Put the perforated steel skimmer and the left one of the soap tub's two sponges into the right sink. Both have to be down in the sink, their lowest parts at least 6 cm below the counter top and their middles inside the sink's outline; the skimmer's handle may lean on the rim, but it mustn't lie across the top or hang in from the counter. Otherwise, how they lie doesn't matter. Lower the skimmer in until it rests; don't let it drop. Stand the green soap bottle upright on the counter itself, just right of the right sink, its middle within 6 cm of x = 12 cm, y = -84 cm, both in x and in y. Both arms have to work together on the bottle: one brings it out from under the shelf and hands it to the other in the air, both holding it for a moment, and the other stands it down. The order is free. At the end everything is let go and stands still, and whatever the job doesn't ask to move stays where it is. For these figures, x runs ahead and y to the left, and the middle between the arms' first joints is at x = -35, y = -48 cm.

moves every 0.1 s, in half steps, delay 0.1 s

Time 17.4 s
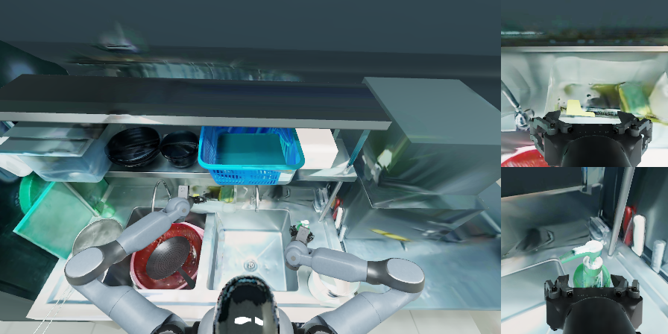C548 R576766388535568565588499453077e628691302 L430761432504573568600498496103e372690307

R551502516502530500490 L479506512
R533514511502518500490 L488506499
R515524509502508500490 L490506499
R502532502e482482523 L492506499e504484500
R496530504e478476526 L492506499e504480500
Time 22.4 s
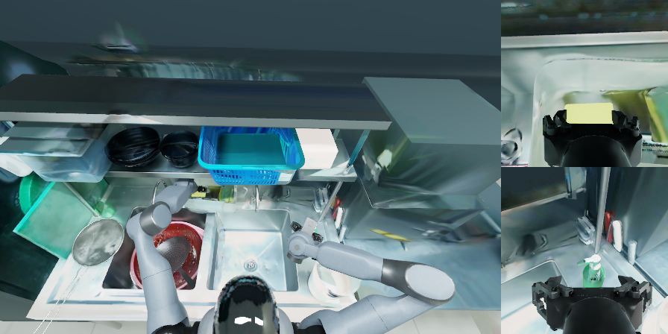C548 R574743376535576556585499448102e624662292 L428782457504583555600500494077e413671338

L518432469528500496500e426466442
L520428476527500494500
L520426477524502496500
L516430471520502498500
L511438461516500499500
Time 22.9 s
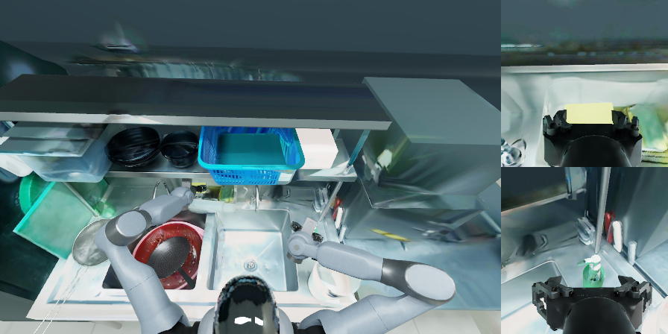C548 R574743376535575556585499448102e623660292 L430763452505567574600499494077e399661324

Re494488496 L521462439508502499500
Re494486496 L524484424e458486451
L527498416498506500500e458492451
L531496418498506500500
L528494430
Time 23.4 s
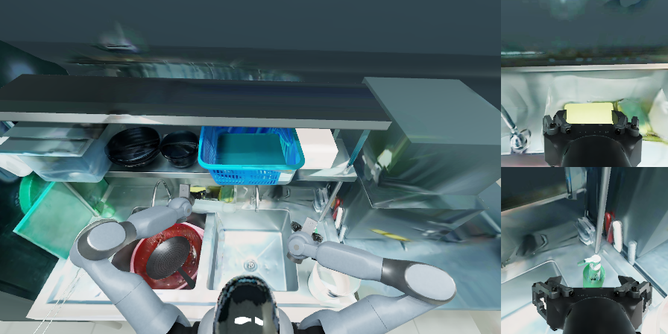C548 R574743376535575556585499448102e622658292 L433755436506563577600499493077e391656313

L521496439498504500500
L513498467
L505500488e489506491
Le492508497
hold
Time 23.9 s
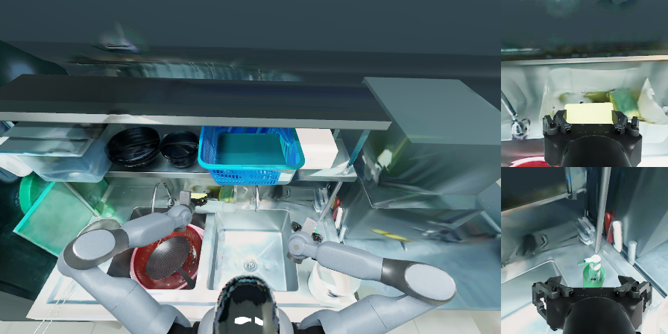C548 R574743376535575556585499448102e622658292 L436755427507564577600500491077e387654307

L506498500
L504500500
hold
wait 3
L521510484496502500500
L543518465492504501500
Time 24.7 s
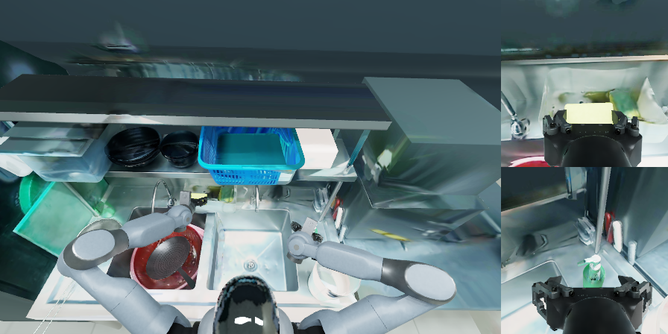C548 R574743376535575556585499448102e622658292 L436755426507564576600499491077e388654307

L571532443486506503500
L584540430482506503500
L590550425480506502500
L590556427480506502500e529508540
L585570439482504503500e530524553
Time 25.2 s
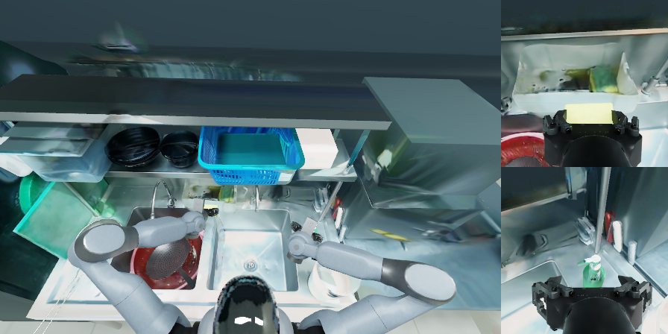C548 R574743376535575556585499448102e622658292 L454765412508574567599500488077e394653313

L579584446482504501500
L567600459484504501500
L556608472486502503500
L543618485486500503500e538580571
L539620495488500501500e529594564
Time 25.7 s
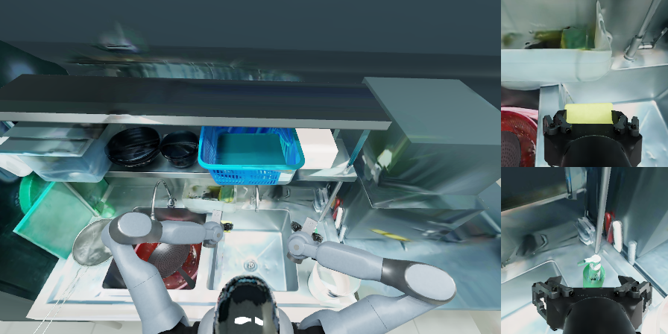C548 R574743376535575556585499448102e622658292 L471788401509583555599499485077e405663329

L528624500488498501500
L526622504490498501500
L515624513490498501500
L509626515490500501500e526604532
L498624522492498501500e520608524
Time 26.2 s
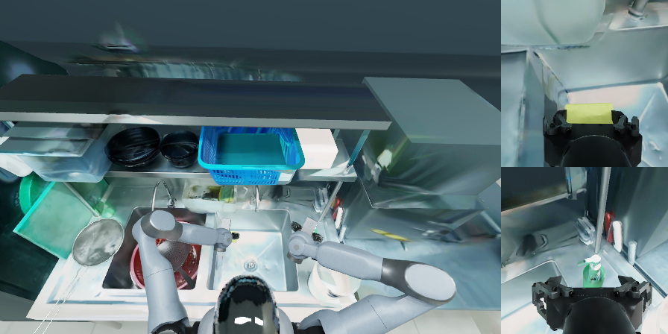C548 R574743376535575556585499448102e622658292 L478820400508588546599499485077e415685342

L496626522490498501500
L496624524490498501500
L494622528492498501500
L490622525492498503500e538602501
L488620525492498503500e541602495
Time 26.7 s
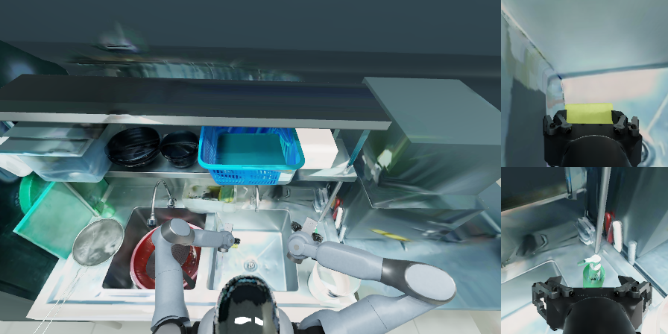C548 R574743376535575556585499448102e622658292 L479851403508593537599498485077e423709346

L492596523
L492572523498498502500
L492556519
L493548515
L493544511
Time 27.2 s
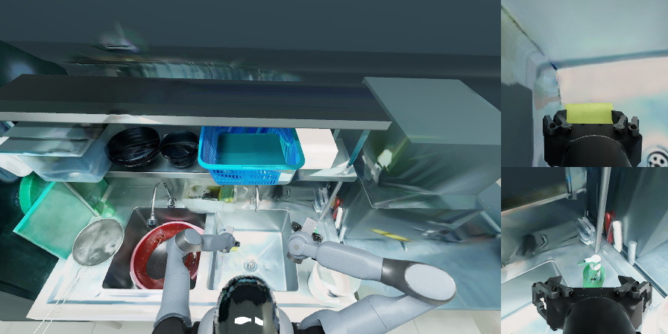C548 R574743376535575556585499448102e622658292 L478874407506594533599498486077e432729344

L497544510
L497526510
L495508508
L496498506
hold
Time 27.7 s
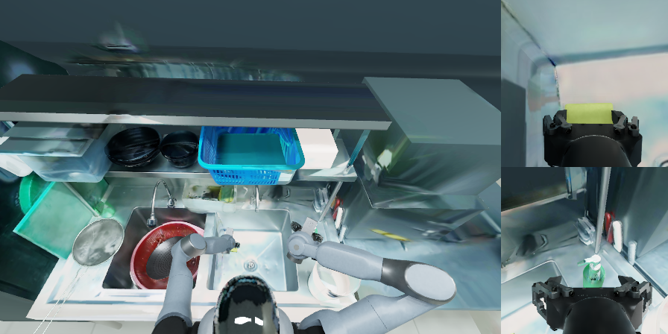C548 R574743376535575556585499448102e622658292 L478879408506594533599499486077e435734343

hold
L500498502500500500526
L500498502500500500526
L500498502500500500519
L500500500500500500505
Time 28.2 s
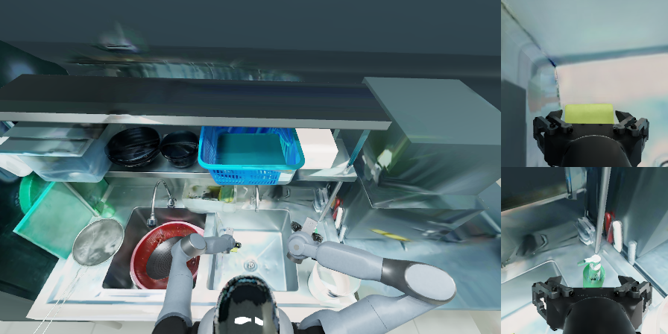C548 R574743376535575556585499448102e622658292 L478879408506594534599499486099e435733343

L501472492
L503444484
L508414479
L514400471
L516382469
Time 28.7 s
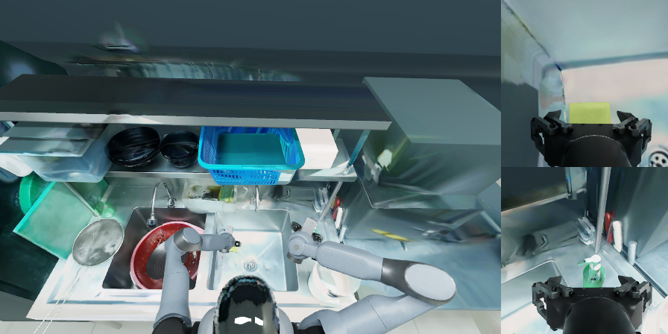C548 R574743376535575556585499448102e622658292 L477867406505594534599500487102e429723345

L516372469
L516368471
L513368469
L503370462504498498494e434424475
L495372457506496498494e426436466
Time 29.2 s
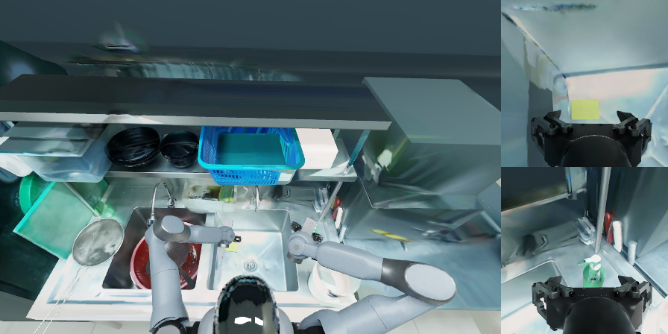C548 R574743376535575556585499448102e622658292 L478834400505594535599500488101e416699344

L490380445506494496486
L488378445508492497489
L475386438508488499484
L467390435510486499489e427462440
L443410429508480501487e415482431
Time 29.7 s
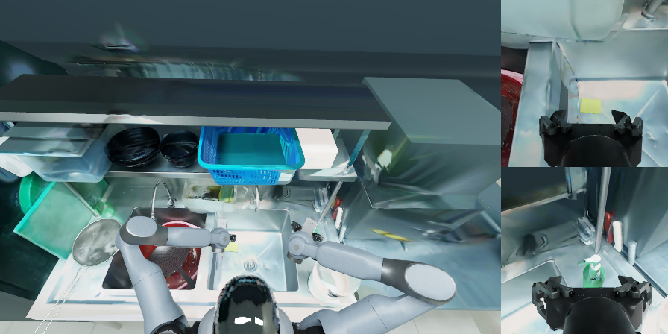C548 R574743376535575556585499448102e622658292 L471804389501591542600500498082e398683333

L428428422504476498492
L410456423500472498494
L397478428500468498500
L389500427498464500500
L389508429496464500500e429534404
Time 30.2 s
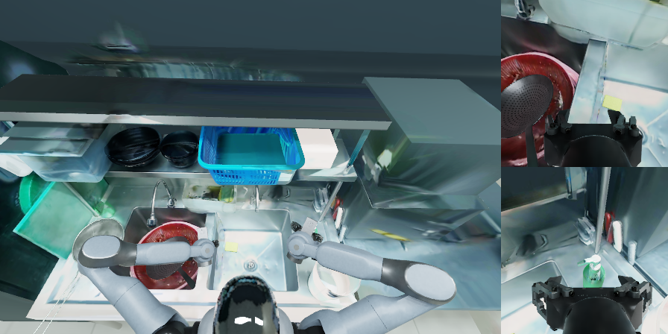C548 R574743376535575556585499448102e622658292 L447791372490589544597499524071e378682313

L395526433494462498500e439544409
L401544434494460496500
L417568437492462497500
L430582442490464495500
L443594455490466495500
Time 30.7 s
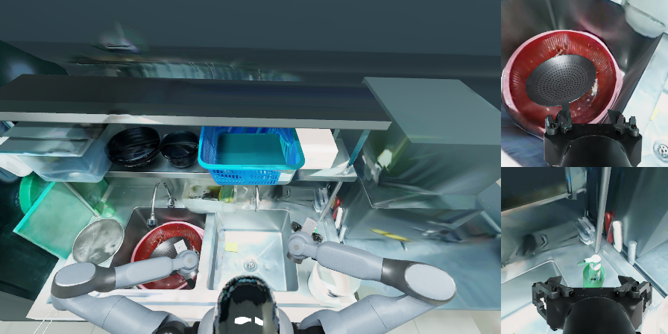C548 R574743376535575556585499448102e622658292 L422801356479591535584498555071e366690295

L451600460490466495500
L464586469492474497500
L470568476494480498500
L483534489496490498500e498522496
L492512497e496514494
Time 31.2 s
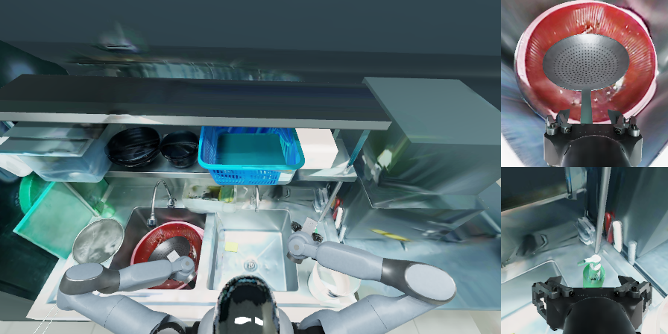C548 R574743376535575556585499448102e622658292 L413821348476594523569499572071e366697296

L498500504
hold
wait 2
L491524507500500502494
L487548513500502502494
L481562513500502500491
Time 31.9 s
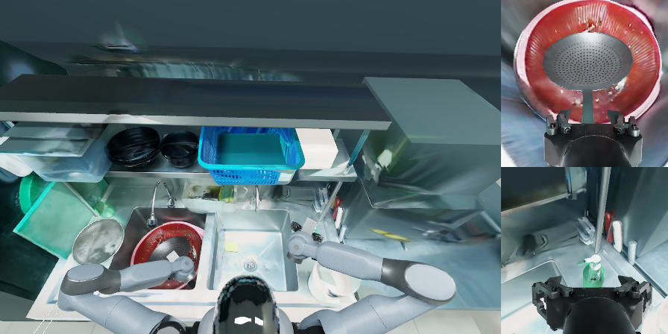C548 R574743376535575556585499448102e622658292 L412826350476594524569499572067e366700297

L479564510500500500494e507530517
L479558508
L485550513
L487546513
L487544511
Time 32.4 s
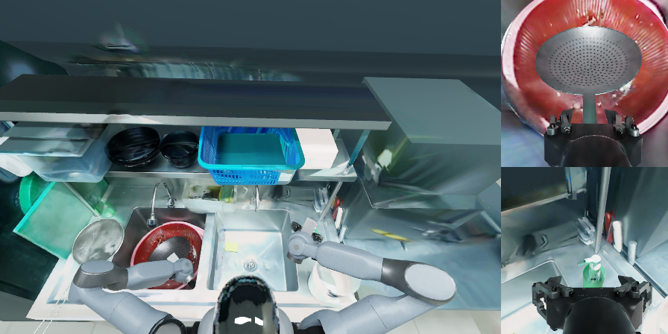C548 R574743376535575556585499448102e622658292 L408839352477594524569499572061e368704301

L491526507500500502460
L496508504500500502460
L502500502500502500460
L500500500500500500468
L500500500500500500472
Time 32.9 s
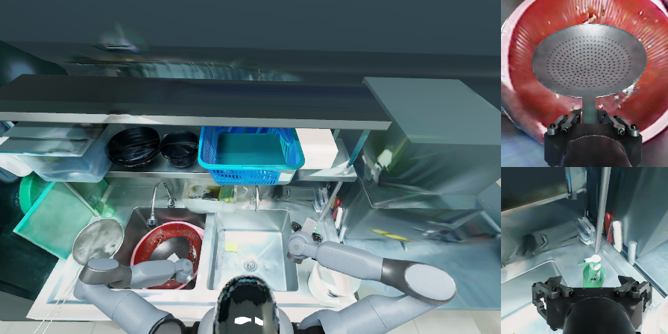C548 R574743376535575556585499448102e622658292 L407843353476594523569500572029e370707304

L500500500500500500472
L500500500500500500472
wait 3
L496474502502508502490
L492448503506516504490
L492426503508520505490
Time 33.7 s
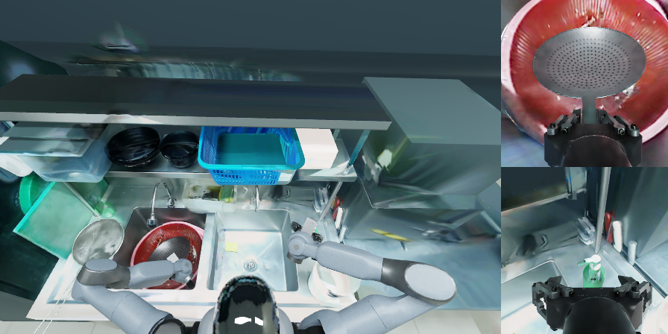C548 R574743376535575556585499448102e622658292 L405840353475594525572500569029e368705301

L494420502508522503490
L492416503510524503490
L490416503510526505490
L488414503512528505490
L483410507514530503490
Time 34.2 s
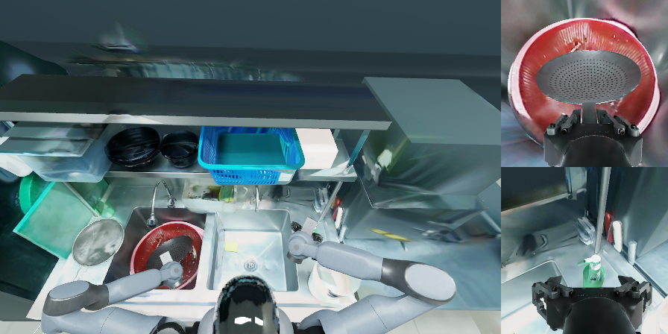C548 R574743376535575556585499448102e622658292 L402820353478590537586500552029e362700277

L478406504516536501490
L473398508518540501490
L465396507518540501490
L461398507518540501490
L459406505518540503490e544486397
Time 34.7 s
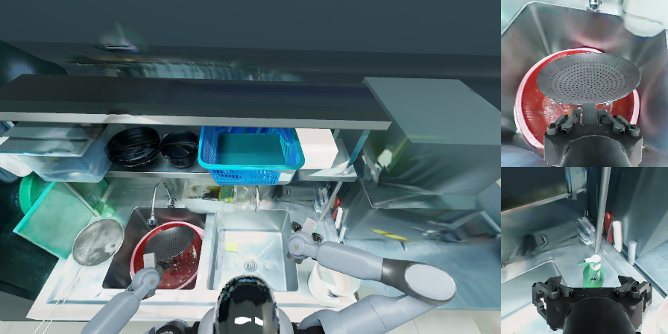C548 R574743376535575556585499448102e622658292 L396797353493585553598497517029e365710232

L462412503516540503490e529452432
L464422499512540503490
L466430499510540503490
L474438502508542501490e502444494
L480444502508542499490e493442509
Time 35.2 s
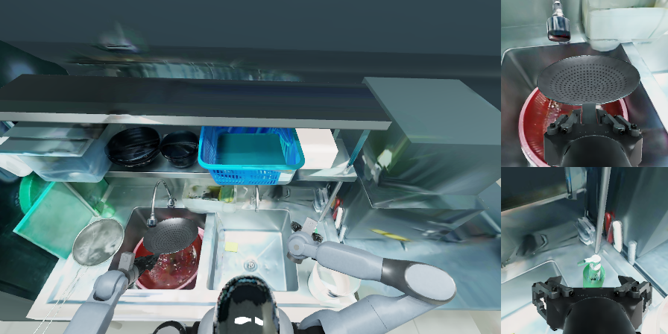C548 R574743376535575556585499448102e622658292 L391777352516578561597498478029e373703216

L484452501506544500490
L486454501506542500490
L487454507506540498490
L488458505506536498490
L488466505504526498490e486520525
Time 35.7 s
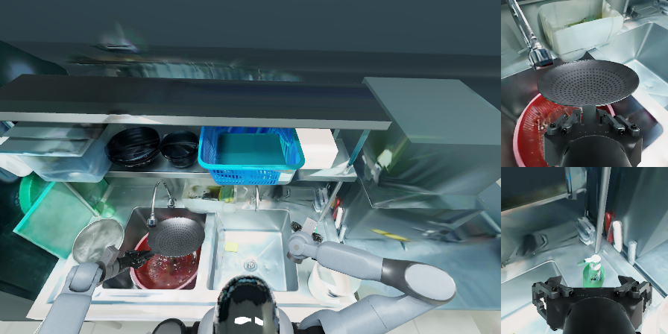C548 R574743376535575556585499448102e622658292 L390766351540575553581498442029e370696221

L490474505504518500490e488526519
L497482508504510500490
L500492506
L500494504
L502494504
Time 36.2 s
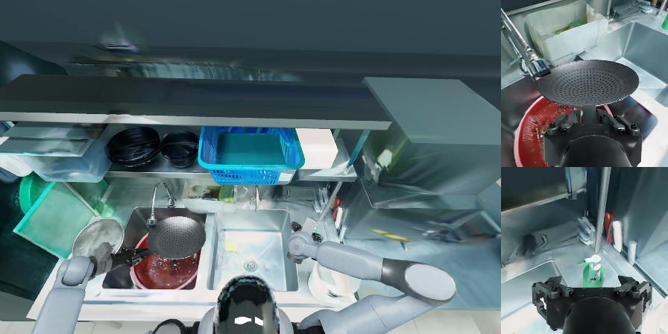C548 R574743376535575556585499448102e622658292 L388762351546574549574499433029e368698224

L502494504
L502494504
L502494504
L502494504
L502494504
L502494504
L502496502
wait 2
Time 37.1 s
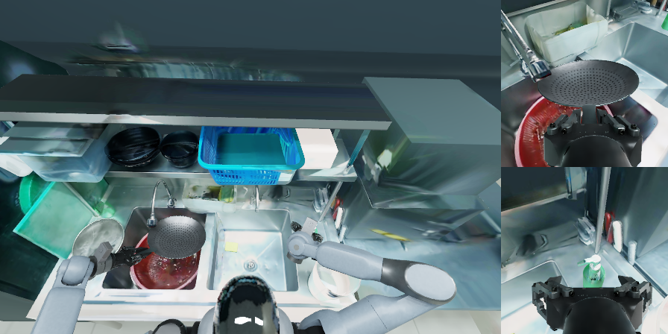C548 R574743376535575556585499448102e622658292 L388762351546574549574500432029e368698225

hold
L530496502500508498490
L560492503502516496490
L600488502502526496490
L618490499502530496490
L630494500502530496490
L631500498502526496490
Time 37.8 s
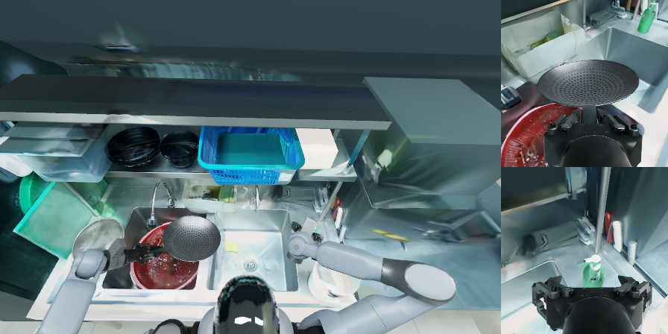C548 R574743376535575556585499448102e622658292 L408760352556572542561499421029e366699230

L631512496500520500490e487512537
L631518494500516500490
L631524492500510502490
L629532490498506502490
L627542490496504504490
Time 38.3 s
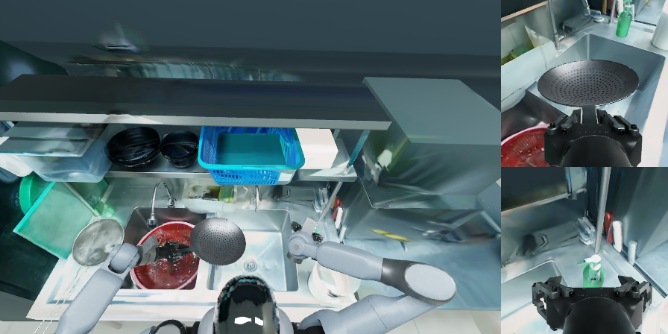C548 R574743376535575556585499448102e622658292 L438763353560572536551500414029e362701241

L625550490494502506490
L613564491493500508490
L605572490491498509490
L587584493489496511490
L579590496489494513490
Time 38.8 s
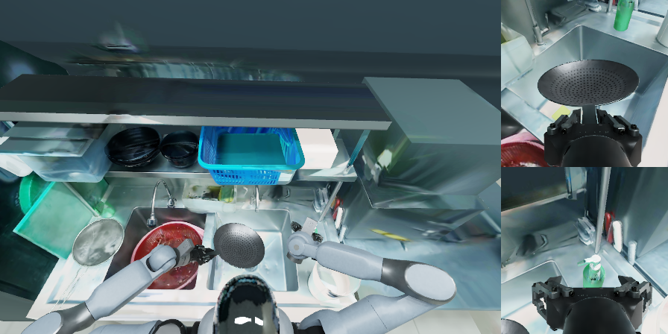C548 R574743376535575556585499448102e622658292 L466778354554577534554499416029e360702266

L566598499489492515490
L562600501489492515490
L552600504489490515490e556504649
L548598506489490515490e569498644
L529582510493494515490
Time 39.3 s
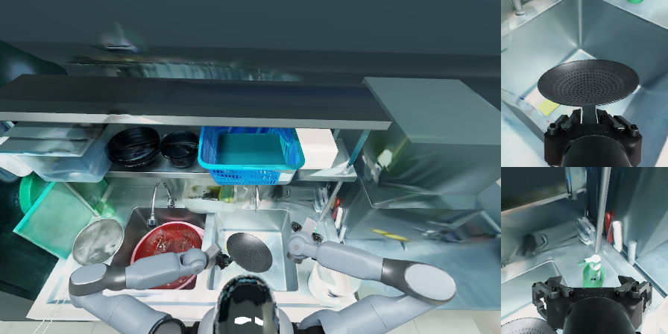C548 R574743376535575556585499448102e622658292 L483802354541586530561498421029e369706301

L521570512493494511490
L518570505491494511490e556506573
L518568505493494511490e564498575
L511566511495494512490
L509568511493494509490
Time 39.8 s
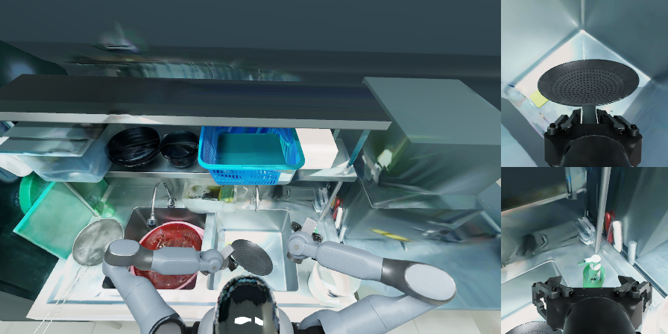C548 R574743376535575556585499448102e622658292 L489819356531592525566498425029e385708323

L508572507493496509490e562506553
L508572507493496509490e570498556
L501576510493496511490
L498586506493496513490
L498590502493498511490e571522538
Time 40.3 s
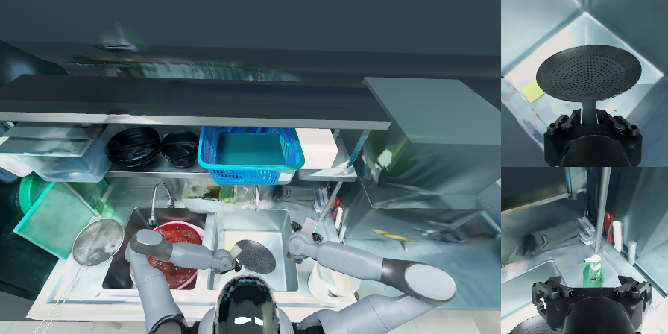C548 R574743376535575556585499448102e622658292 L493836358523595520569498428029e400712335

L496592500491498509490e575516538
L492588505493498511490
L491588507495498512490
L494578502493500508490e561524519
L490568497494500506490e559512519
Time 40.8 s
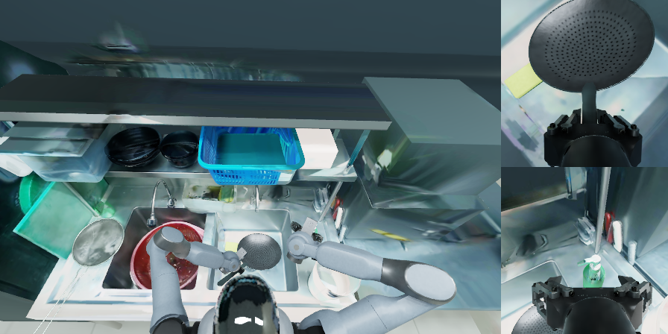C548 R574743376535575556585499448102e622658292 L495857359517597515571499429028e415719342

L490556503497502508490
L490554501497500508490
L492554497496500506490
L490554495
L490536495e526512502
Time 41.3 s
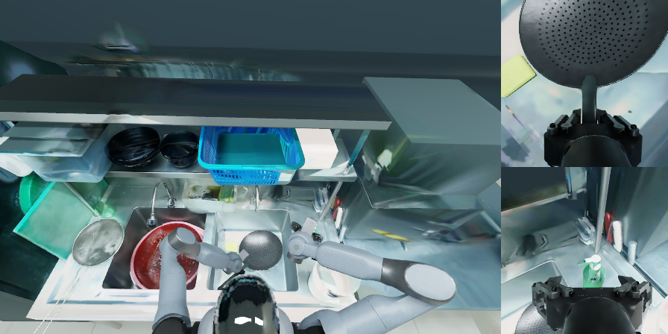C548 R574743376535575556585499448102e622658292 L495870359513598512571499429028e425724344

L491518493e520498506
L490506495
L492504495
L492504495
L492504495
L494504496
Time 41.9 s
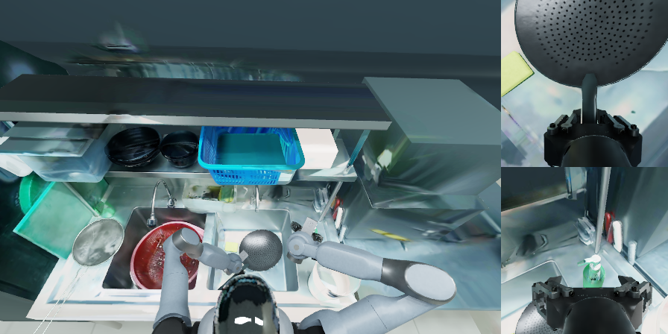C548 R574743376535575556585499448102e622658292 L495872359513598512571499429028e429725345

L494504496
L496502498
L498502498
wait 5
L498500498500500500528
L498500498500500500528
L500500498500500500524
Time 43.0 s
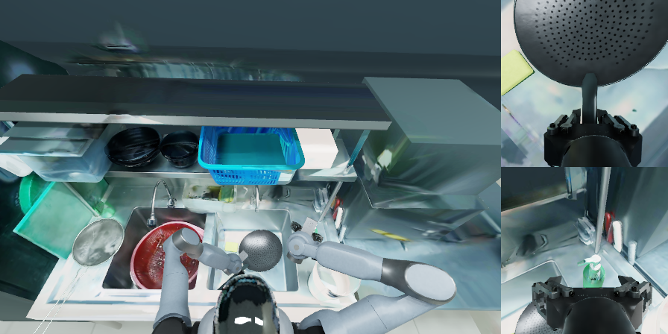C548 R574743376535575556585499448102e622658292 L494873359512599511571499429038e428725345

L502498500500500500508
L502474500
L502450502
L504428506e483440511
L506418504e481434509
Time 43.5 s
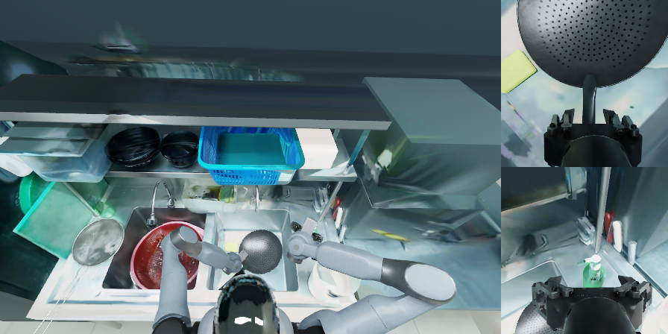C548 R574743376535575556585499448102e622658292 L494866358512599511571499429054e425719345

L502406504504502496500
L498396504506500494500
L498386504507500491500
L498380504507502491500
L494378504509502491500
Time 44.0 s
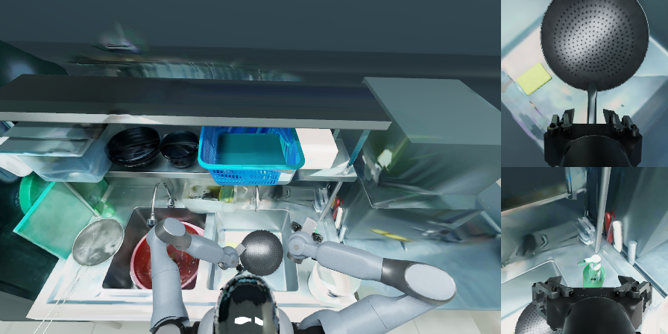C548 R574743376535575556585499448102e622658292 L491843360515598514571500429054e417702344

L496376502509500491500
L494378502509500491500
L496376506509502491500
L494384504509502491500
L496388504509502491500
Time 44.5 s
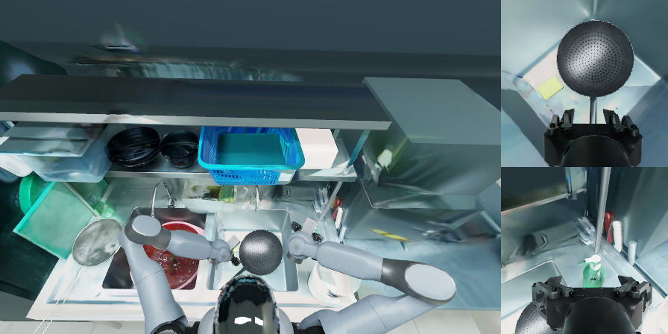C548 R574743376535575556585499448102e622658292 L488814361521595521571500429054e402683336

L498414502507500492500
L502432504506500494500
L502464500
L504482502
L504494500
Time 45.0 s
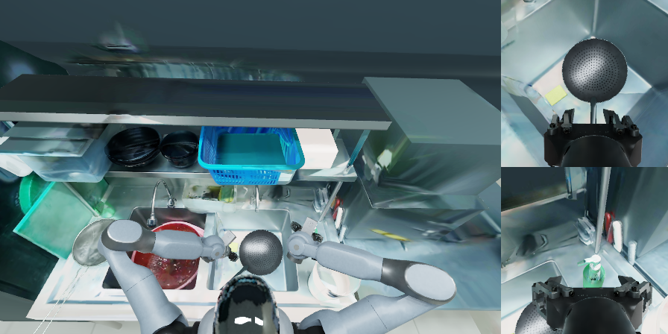C548 R574743376535575556585499448102e622658292 L487798362525594525571499429054e394674327

L504496502
L504496502
L504494502e504490500
L504494502e504490500
L502496502
hold
L504496502
